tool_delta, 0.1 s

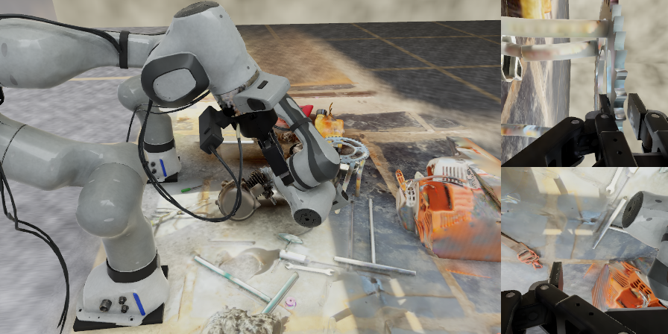R 69 386 619, 45 89 8, -13 -2 99, 88. L 276 565 1007, 40 -2 92, -2 -100 -2, 19. Camera 770, 0 52 85, 100 0 0

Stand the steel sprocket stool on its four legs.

L500494494501500501523
